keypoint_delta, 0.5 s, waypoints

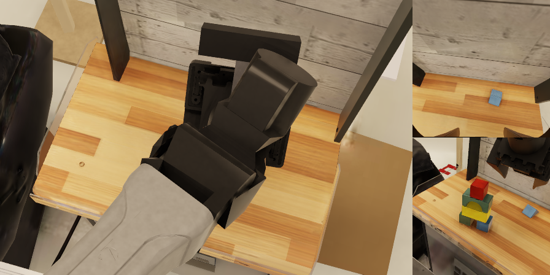R 34 623 253, 9 71 69, 99 2 -15, 61. Camera 753, 0 93 36, 100 0 0

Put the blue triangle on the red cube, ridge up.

R535593543513485517520481506
